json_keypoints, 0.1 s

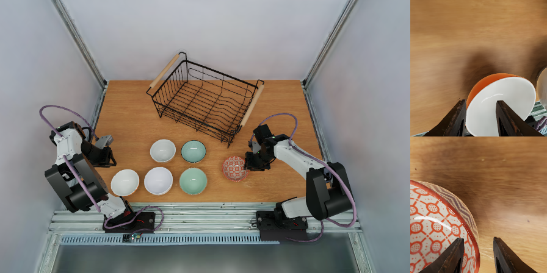R 208 -187 52, 1 31 -95, 0 -95 -31, 27. L 206 387 108, 1 -31 -95, -1 -95 31, 28. Camera -162 6 962, 50 -1 -86, -1 -100 0
{"right": {"points": [207.4, -224.4, 166.1, 208.6, -164.6, 59.4, 208.3, -209.2, 44.7]}, "left": {"points": [205.1, 423.6, 221.7, 206.0, 364.0, 114.8, 206.3, 409.5, 100.2]}}

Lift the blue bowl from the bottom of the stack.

{"right": {"points": [207.5, -224.0, 167.0, 208.3, -176.9, 56.2, 208.2, -195.9, 49.9]}, "left": {"points": [205.0, 423.5, 221.8, 206.0, 364.0, 114.8, 206.3, 409.5, 100.2]}}
